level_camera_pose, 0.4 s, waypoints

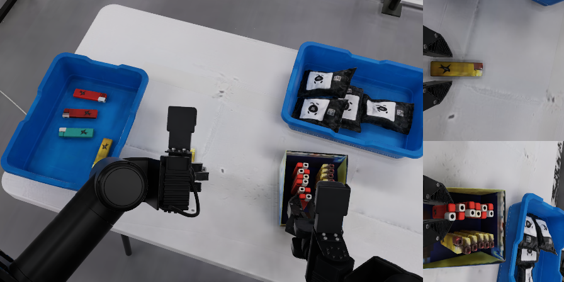R 187 805 252, 5 71 70, 100 0 -8, 23. L -54 847 338, 3 90 43, 100 0 -7, 36. Camera 874, 0 90 44, 100 0 0
R547701313505571570600500492023 L487712335503590543600500493036

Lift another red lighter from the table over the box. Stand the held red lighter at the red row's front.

R546702313505571570600501492036 L487714335503590543600500494012
